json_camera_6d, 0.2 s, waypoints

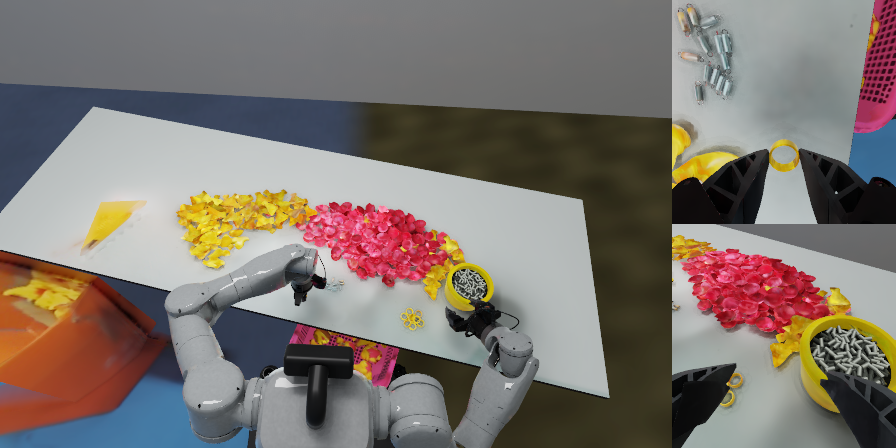R 388 260 1210, -27 -31 91, 95 -24 20, 79. L -111 240 1326, -2 55 84, -18 82 -54, 23. Camera 1301, 2 -55 -84
{"right": {"position": [0.388, 0.260, 1.210], "rotation": [-0.160, -0.919, -0.361, 0.951, -0.242, 0.195], "gripper": 0.079}, "left": {"position": [-0.111, 0.240, 1.326], "rotation": [0.984, 0.158, -0.083, -0.178, 0.822, -0.541], "gripper": 0.023}}

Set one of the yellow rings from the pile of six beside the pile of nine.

{"right": {"position": [0.388, 0.260, 1.210], "rotation": [-0.160, -0.919, -0.361, 0.951, -0.242, 0.195], "gripper": 0.079}, "left": {"position": [-0.050, 0.256, 1.321], "rotation": [0.967, 0.224, -0.124, -0.256, 0.808, -0.531], "gripper": 0.013}}
